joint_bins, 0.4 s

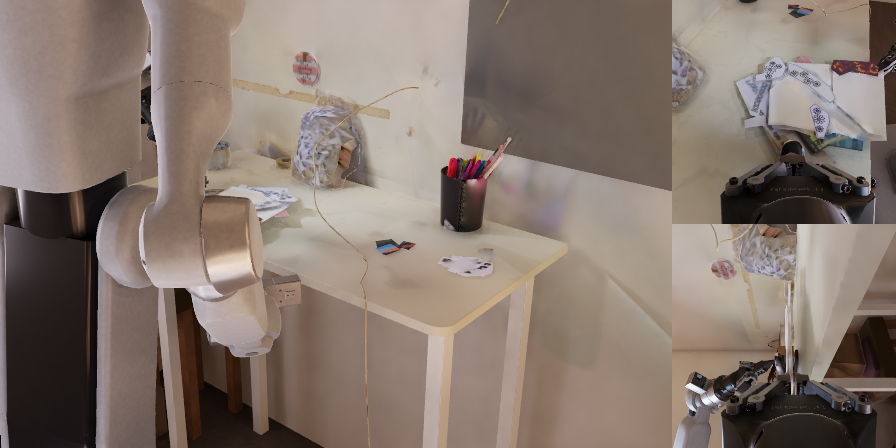R joints -106 69 14 90 85 -12 -45, 276 -78 22, 81 59 1, 1 1 -100, 6. L joints 25 -39 29 -88 -18 18 63, 445 97 63, -3 -64 -77, -100 4 1, 0. Camera -837 -779 596, 84 38 -39, 41 -91 0

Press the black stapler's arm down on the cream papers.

117 110 142 123 138 120 108 0 125 131 126 124 126 132 132 0
